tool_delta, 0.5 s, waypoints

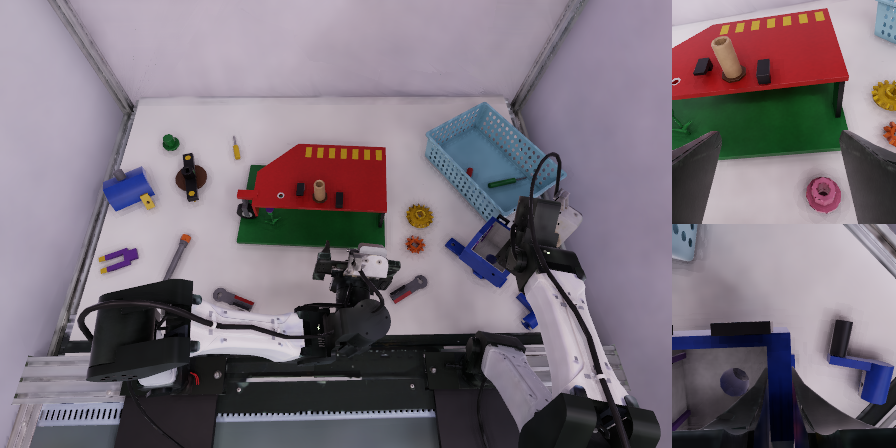R 388 738 303, 48 76 44, 71 -5 -70, 12. L 36 659 294, 5 3 100, 99 12 -6, 85. Camera 837, 1 88 47, 100 -1 0

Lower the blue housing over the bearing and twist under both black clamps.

R528495481503507503488 L500500500500500500500
